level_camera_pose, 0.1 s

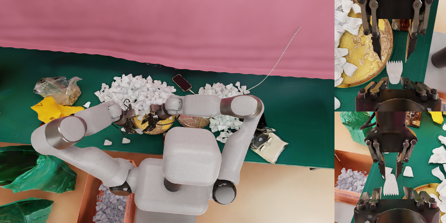R -124 1087 455, -61 79 -10, -16 0 99, 46. L -165 1112 446, 29 96 5, 16 0 -99, 25. Camera 1236, 2 89 46, 100 -2 0
R469772364439579490484500599046 L459778362529596505516500401025

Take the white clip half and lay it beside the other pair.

R469772363440579490483500599046 L459778361528596505516500401018
